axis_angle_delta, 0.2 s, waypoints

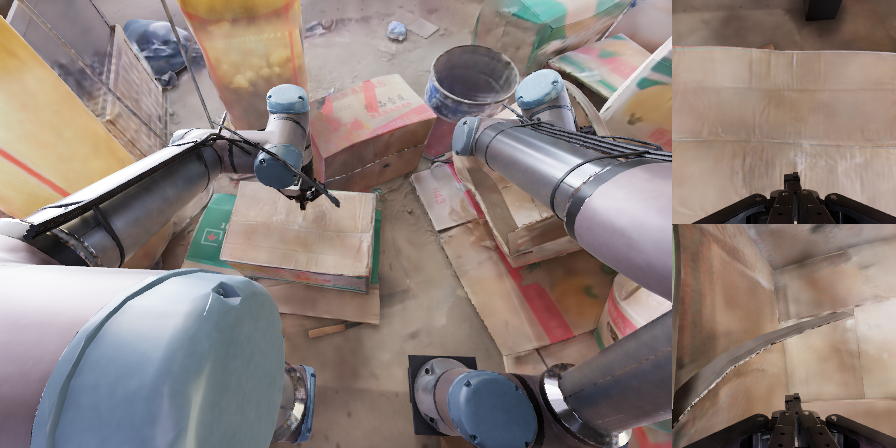R 578 -600 350, 5 -72 -69, 0 69 -72, 0. L 447 112 283, -16 1 -99, 8 100 0, 1. Camera 82 0 945, 42 3 -91, 3 -100 -1

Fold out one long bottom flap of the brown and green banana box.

right position: -0.2 1.5 2.1; rotation: 0.81 -0.32 0.50 1.1; gripper: 0.0
left position: 0.0 0.1 0.1; rotation: 0.18 -0.14 0.97 0.1; gripper: 0.0
